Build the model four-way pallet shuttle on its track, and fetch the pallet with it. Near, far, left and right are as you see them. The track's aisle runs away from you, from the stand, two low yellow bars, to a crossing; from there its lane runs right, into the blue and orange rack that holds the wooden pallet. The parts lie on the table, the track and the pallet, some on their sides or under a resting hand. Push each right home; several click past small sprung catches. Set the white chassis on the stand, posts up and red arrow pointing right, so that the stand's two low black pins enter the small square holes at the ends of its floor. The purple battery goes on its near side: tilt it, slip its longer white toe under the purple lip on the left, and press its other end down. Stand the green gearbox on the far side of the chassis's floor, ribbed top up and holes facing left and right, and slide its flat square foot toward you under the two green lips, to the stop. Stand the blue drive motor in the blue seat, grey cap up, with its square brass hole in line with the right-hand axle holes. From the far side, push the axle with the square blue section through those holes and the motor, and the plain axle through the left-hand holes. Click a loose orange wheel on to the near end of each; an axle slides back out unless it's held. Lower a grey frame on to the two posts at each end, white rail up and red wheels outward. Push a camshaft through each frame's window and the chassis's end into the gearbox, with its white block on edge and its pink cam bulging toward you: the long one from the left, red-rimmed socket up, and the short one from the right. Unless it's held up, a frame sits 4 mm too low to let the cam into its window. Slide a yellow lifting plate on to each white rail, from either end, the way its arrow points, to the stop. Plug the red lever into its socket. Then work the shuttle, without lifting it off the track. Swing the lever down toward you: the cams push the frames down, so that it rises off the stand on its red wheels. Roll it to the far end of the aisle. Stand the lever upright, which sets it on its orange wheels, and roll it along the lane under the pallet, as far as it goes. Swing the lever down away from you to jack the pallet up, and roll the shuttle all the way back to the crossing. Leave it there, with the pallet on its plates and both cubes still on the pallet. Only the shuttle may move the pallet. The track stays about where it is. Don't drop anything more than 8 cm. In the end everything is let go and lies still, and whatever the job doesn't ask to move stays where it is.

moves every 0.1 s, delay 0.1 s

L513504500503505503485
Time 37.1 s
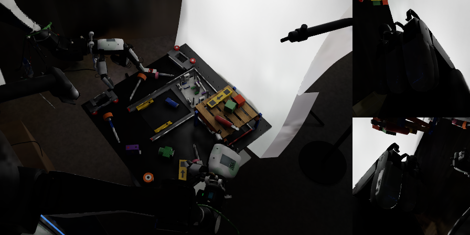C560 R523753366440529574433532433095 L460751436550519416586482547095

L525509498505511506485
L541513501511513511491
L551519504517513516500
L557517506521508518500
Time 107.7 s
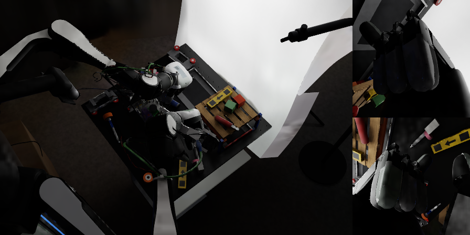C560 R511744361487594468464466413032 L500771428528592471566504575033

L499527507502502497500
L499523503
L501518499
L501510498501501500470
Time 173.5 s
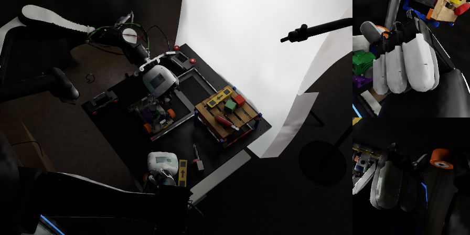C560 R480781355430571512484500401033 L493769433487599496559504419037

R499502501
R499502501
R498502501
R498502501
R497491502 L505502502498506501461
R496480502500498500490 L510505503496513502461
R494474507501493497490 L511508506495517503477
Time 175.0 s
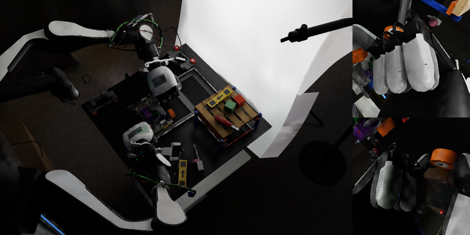C560 R474772373477597489539499408033 L495778435480598493534500406000

R483500534508481471490
R478502533510484473490
R478503535513485472490
R482501546521486467490
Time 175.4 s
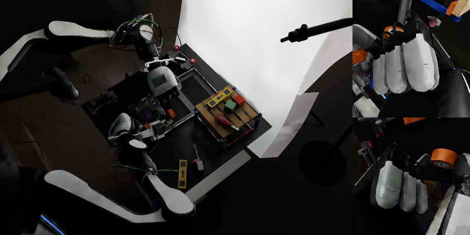C560 R469772384512599496554490416033 L495778435481598492535500406000

R482500554527488465490
R473499558533491469490
R466499556535494476490
R468504543530497485490
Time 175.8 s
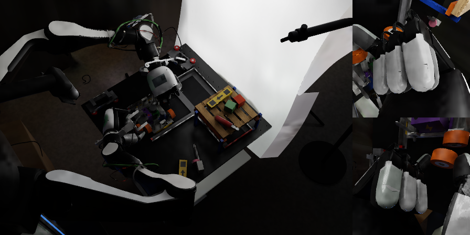C560 R468772401550582530557495418033 L495778435481598492535500406000

R472510530522498492490
R483514516511498497490
R495515509505499499490
R500509503
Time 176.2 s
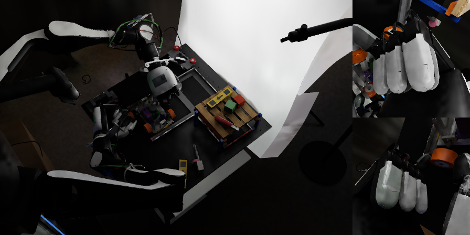C560 R461776410554571546559508419033 L495778435481598492535500406000

R501504501
hold
hold
hold
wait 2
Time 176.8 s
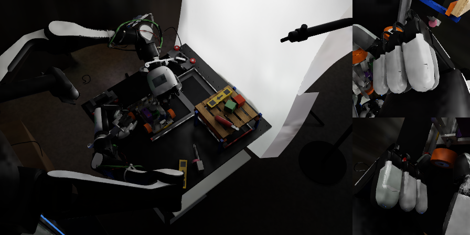C560 R461776410554570546559508419033 L495778435481598492535500406000

hold
L497500499
L494500498
L493499497
L492499498
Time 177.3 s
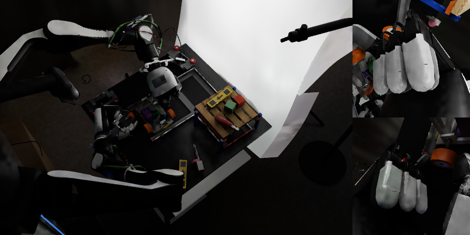C560 R461777410554570546559508419033 L495777434481598492535499406000

L493499498
L493500497
L495501499
L497501500
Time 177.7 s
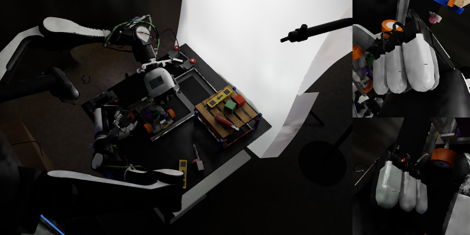C560 R461777410554570546559508419032 L492777432481598492535499406000

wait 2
R501499501
R503498503501502500490
R505498505
R506499505500500500490
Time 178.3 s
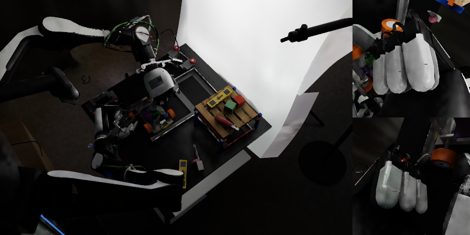C560 R462777410555570546558508419032 L492777432481598492535499406000

R505499505
R505499503503500501490
R507500501507501504490
R506499502509500504490
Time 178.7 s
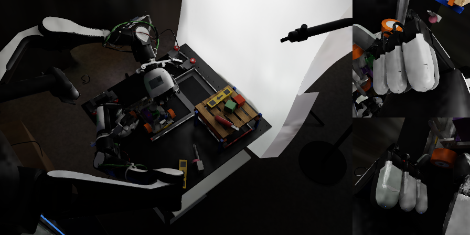C560 R463777412551571549557514419032 L492777432481598492535499406000

R505500502508500504490
R506499504505500502490
R507498505
R508498505
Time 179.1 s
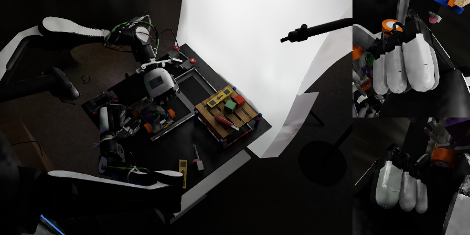C560 R464777412548569554557522421032 L493777433481598492535499406000

R507498504
R507498503
R506498503
R504498502
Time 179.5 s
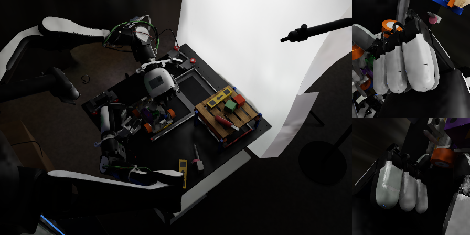C560 R465777413548569554557522421032 L493777433482598492536499407000

R504498502
R504498502
R504498502
R504498502
R504498501
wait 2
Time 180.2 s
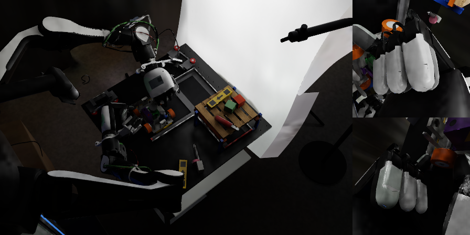C560 R466777414548569554557522421032 L493777433481598492535499406000

hold
R501499500500500499519
R501499500500500499519
R501499500500500500514 L502499501
R499501500500500500509 L504498501
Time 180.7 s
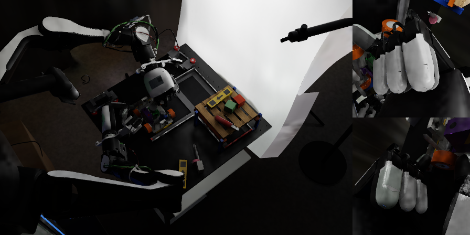C560 R466776414549569554557521421037 L493777433481598492535499406000

R500501499500500500507 L503498500
R500501499500500500506 L503499500
R500501499500500500506 L503499500
R500502499500500500505 L503498500
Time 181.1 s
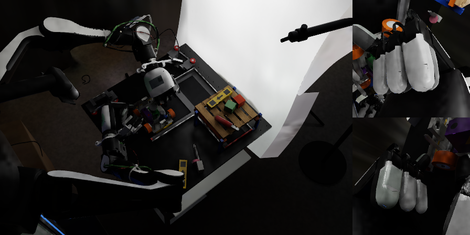C560 R466776414549569554558522421039 L493777433480598492535499406000

R500501500500500500505 L503498500
R500501500500500500505 L503498500
R500501500500500500505 L502499500
R500501500500500500505
R496492497500501501505 L503490502
R492484495500501501505 L505480505
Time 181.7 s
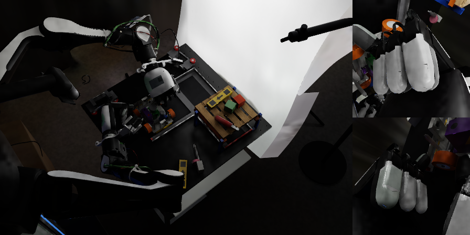C560 R466776413550568554557521421039 L493777433480598493535500406000

R487475491500500502505 L505470505500498498540
R482469490500499502505 L502466505500496498540
R483472490500498502505 L484470505499488500540
R486477492500499502505 L471475502498480501540
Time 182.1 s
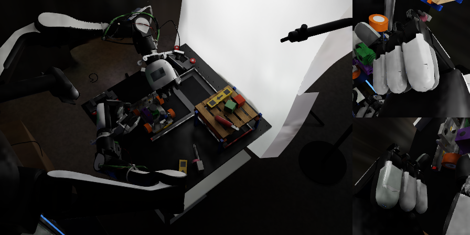C560 R463766410550568554556522420039 L493765434481598490542499409028

R491487495499499501505 L456484501498474503540
R493495498499499502505 L449490502498470505540
R494498500500498502505 L447495501498469506540
R494499500500498501505 L450496500498468506534
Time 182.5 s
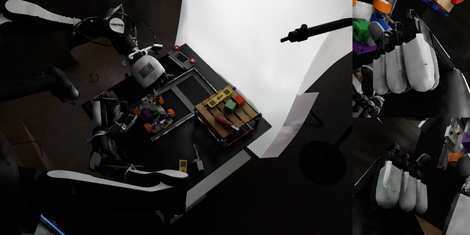C560 R462763409550568553555521419039 L476761433479595478572500431069

R494499500500498500505 L453497500497468505523
R493499500500498501505 L454497500498469505515
R494499500500499501505 L454498499498468506510
R496499500500499501505 L455498499499468505507
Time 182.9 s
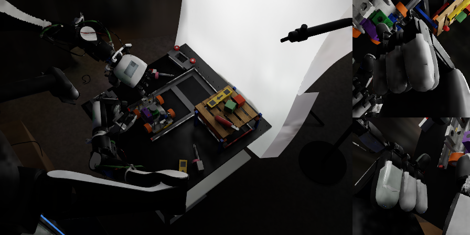C560 R461762409550568553556522420039 L459761432483592465594505467088

R498500500500500500505 L455498499499468505505
R499500500500500500505 L455498498499468505505
R499500500500500500505 L455499498500468505500
R500500500500500500505 L455501498502469505500
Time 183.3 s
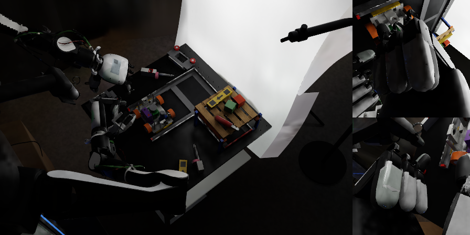C560 R461762409550568554556521420039 L443761430494590456599512511089

R500500500500500500505 L456508498504470506500
R500500500500500500505 L457515496503470508500
R500500500500500500505 L463518496503476508500
R500500500500500500505 L470518494501481507500
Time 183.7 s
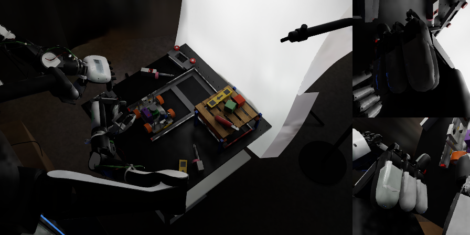C560 R461762409550568554556521420039 L427766431503592460585518549089

R500500500500500500505 L484511496501491504500
R500500500500500500505 L494505497500497502500
R500500500500500500505 L499501498
R500500500500500500505
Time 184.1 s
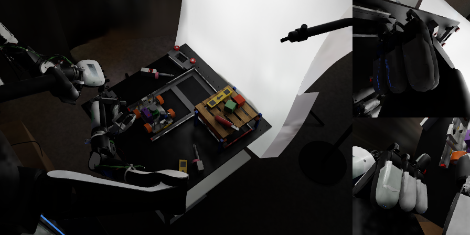C560 R461762409550568554556521420039 L423769430503592461580521556089

R500500500500500500505
R500500500500500500505 L505499503498499494500
R500500500500500500505 L509498507496498489500
R500500500500500500505 L509498512495500488500
R500500500500500500505 L510497515495499486500
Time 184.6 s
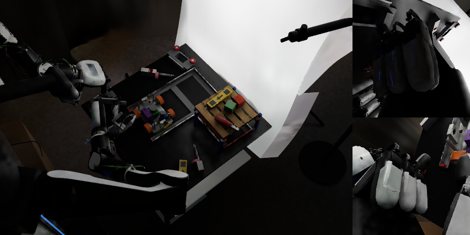C560 R461762409550568554556521420039 L427768428515587453581517557089

R500500500500500500505 L511498513495500484500
R500500500500500500505 L513500510493500483500
R500500500500500500505 L510508509495501487500
R500500500500500500505 L507516506497501491500
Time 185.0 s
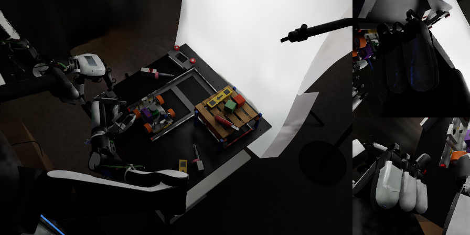C560 R461762409550568554556521420039 L433767432538574444581502558089

R500500500500500500505 L503522501498500495500
R500500500500500500505 L500525499
R500500500500500500505 L500522498
R500500500500500500505 L500518498
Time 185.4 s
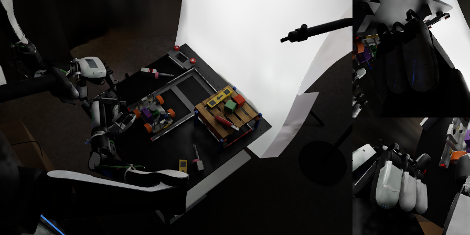C560 R461762409550568554556521420039 L434775433541571443581500558089

R500500500500500500505 L500510499499500500460
R500500500500500500505 L499504499499500500460
R500500500500500500505 L499501500500500501471
R500500500500500500505 L499501501501500501482
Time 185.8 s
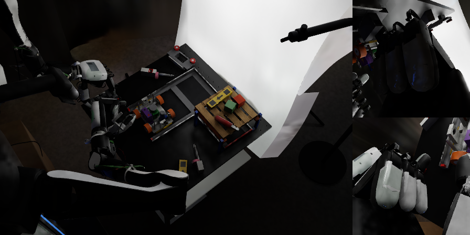C560 R461762409550568554556521420039 L434777432542570442581499558074

R500500500500500500505 L499501500501500501482
R500500500500500500505 L499501500500500501482
R500500500500500500505
R500500500500500500505
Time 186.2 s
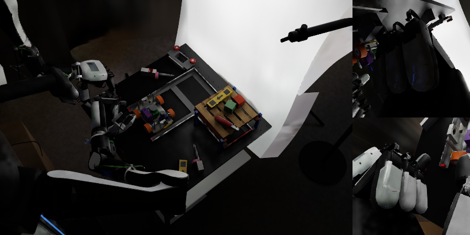C560 R461762409550568554556521420039 L434777432541571443582499558074

R500500500500500500505
R500500500500500500505
R509497493497505504505 L502493500500499500490
R517493485494509508505 L504484500500498500490
R531487475490515511505 L512482506500490499490
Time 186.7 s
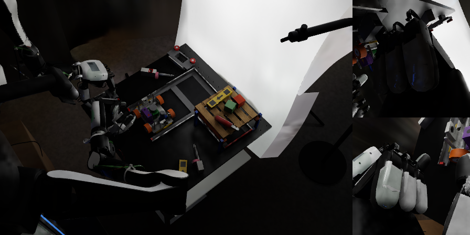C560 R462762406548573548552521417039 L434776432540572443581502559074

R541485468488520513505 L523481512501482497490
R546483463487522514505 L532488518500474496490
R546483461486522514505 L536494521499469495490
R547483460485522514505 L538500516497469496490
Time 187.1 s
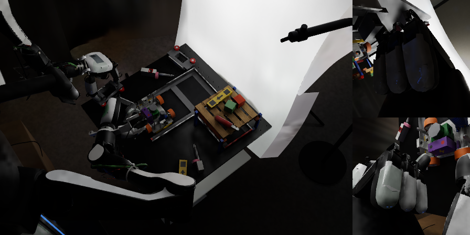C560 R475757394540589522525513404039 L443772440556573461559498581074

R547483460486523514505 L537502512497470497490
R547483462487523514505 L531506508498476497490
R547484463488524514505 L524510504499482498490
R544485463489524516505 L514513501499491500490
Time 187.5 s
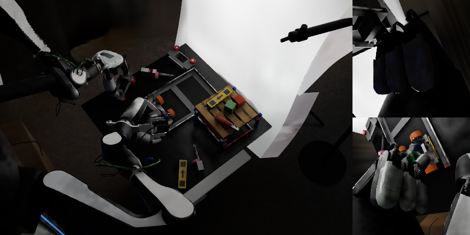C560 R490751381527596495498496400040 L453774445567571480529500596074

R543486462489525517505 L506513500500496500490
R542485461489526518505 L502507500
R541485460488526519505 L500502502
R533488465490522518505
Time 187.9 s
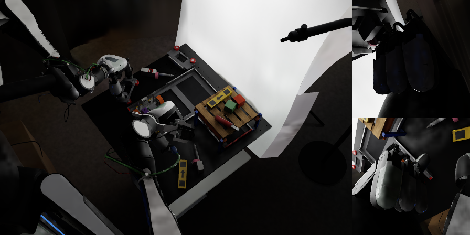C560 R505746367504597475474476406040 L455777444568571482526500597074

R524491472492518515505
R512496485496510509505 L499500502
R504498495499504503505 L499500502
hold
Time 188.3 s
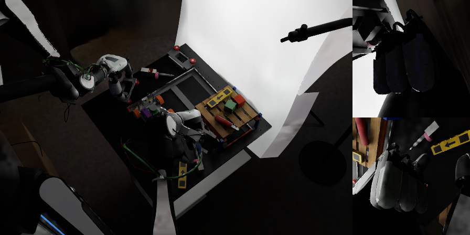C560 R512744360487594469464466413040 L455777445568571482526500597074

hold
L499500500500500500519
L499500500500500500519
L499500500500500500515
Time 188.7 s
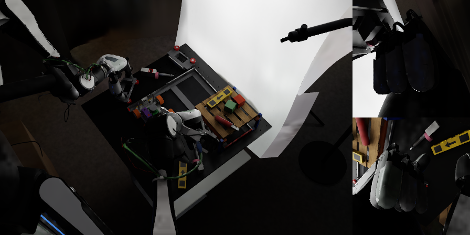C560 R512744360487594469464466413040 L455777445568571482525500597077

L500499500500500500508
L501499500500500500506
L501499500500500500505
L500500500500500500505
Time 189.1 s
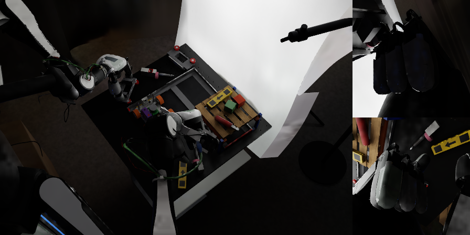C560 R512743360487594469464466413040 L454777445568572483525500597081

hold
R491501511500499499540 L501489498
R481501521501498497540 L502478497499501499500
R475501530501495495540 L501470499499501500500
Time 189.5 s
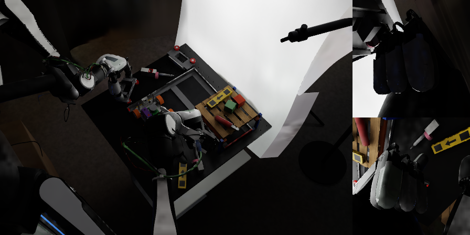C560 R509744363487595470461468414062 L455774444567572481526501597082

R473501533501494495531 L497467504500501502500
R474500534501494494521 L496466505500500502500
R483500522500495496514 L498478505
R482500523500495496509 L496477505500500502500
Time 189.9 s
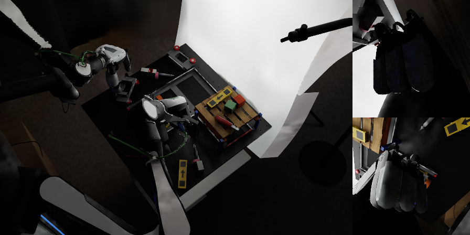C560 R500743374494596472465472411087 L454763446565574481527500596082

R480501526501498496507 L491471506500502506500
R476501532501497495505 L493463506499503505500
R483501524501496496505 L495475506
R483501523500496496500 L495476507499499502500
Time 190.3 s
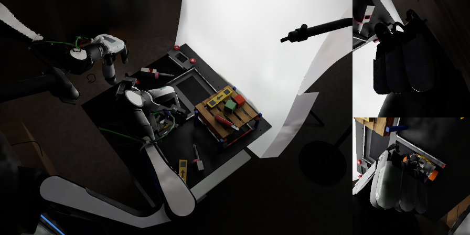C560 R493743383499597474465475410089 L451752448558579479531503595082

R480501526501498496500 L490472508499500507500
R475501532501497496500 L492464509499501506500
R480501524501495497500 L495476507
R479501524501496497500 L492481508499499503500
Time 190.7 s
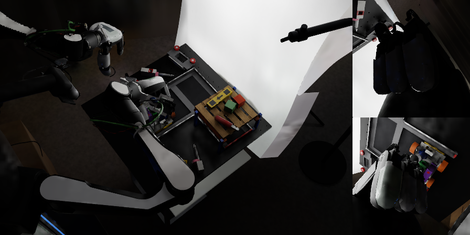C560 R486743392503597476466479408089 L448742449549584477534506594082

R478501526501498496500 L485481508499502507500
R475501532501497495500 L484476510498502506500
R479501523501496497500 L490484507498500503500
R478502523501496497500 L486492510499500503500
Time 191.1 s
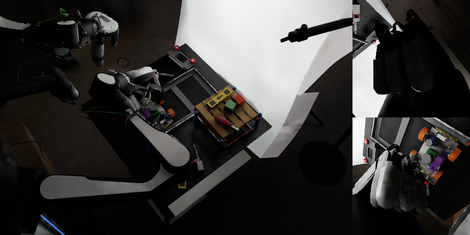C560 R479743401508597478467482407089 L443735452540588474537510592082

R478502526501498497500 L477496514499502507500
R474502531502498496500 L472496517499502507500
R478501523501497497500 L481497513499500504500
R477502523501496497500 L479499513498500504500
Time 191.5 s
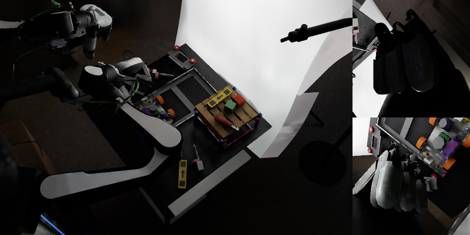C560 R472743411513597481468486406089 L434733457530592473539514591082

R477502526501498496500 L473500516499502507500
R474502531502498496500 L469501518499501507500
R477502522501497498500 L478502513499499504500
R477505521501496497500 L477502512498499504500
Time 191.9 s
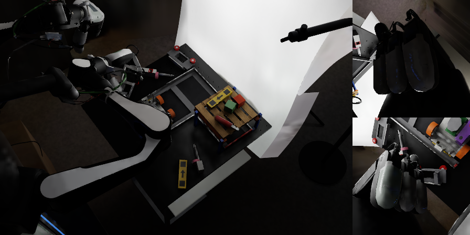C560 R467743419517597483468489406089 L426733463520594472542518589082

R477507524501497496500 L471501515499502507500
R475509529502498496500 L468500518499502507500
R479507520501497498500 L477502512498499504500
R481514516501497498500 L478503512498499504500
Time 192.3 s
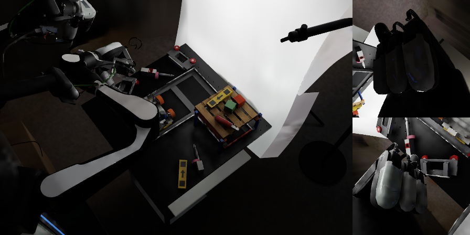C560 R459745428522597486471492405089 L415733469510595471543522588082

R483523517501498497500 L472501516499502507500
R483530519501498496500 L468501518499501507500
R485521512501498497500 L479502511498499504500
R485521511501497497500 L479503510498499504500
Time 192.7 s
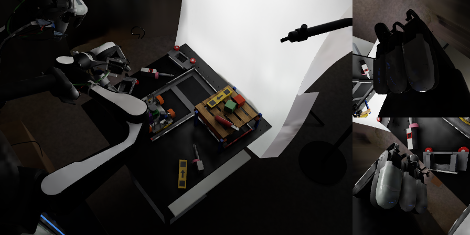C560 R454754434526596487472495404089 L405733475500596470543527586082

R488523512501498497500 L477501512499501506500
R489526512501499497500 L478501512499501505500
R489525508500498498500 L480503510499500504500
R490517506 L487503506
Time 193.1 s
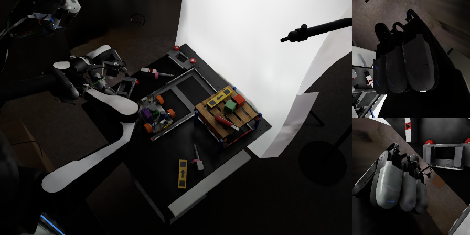C560 R451761438530595490473498404089 L397733480490595471545530584082

R493512505501499499500 L490502505499499502500
R495511505 L491502504499500502500
R495510505501499498500 L491502504499500502500
R495511503 L492502503499500501500
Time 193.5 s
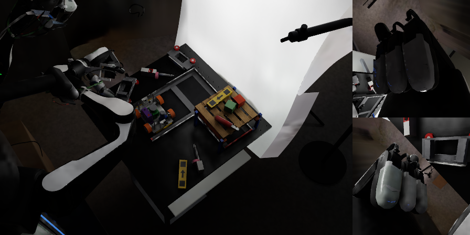C560 R449764440531595491474500403089 L394733481488595470544532584082

R495510502 L493502503499500502500
R496509502 L493502503
R497509503500499499500 L493501503499500502500
R497508502 L495501502
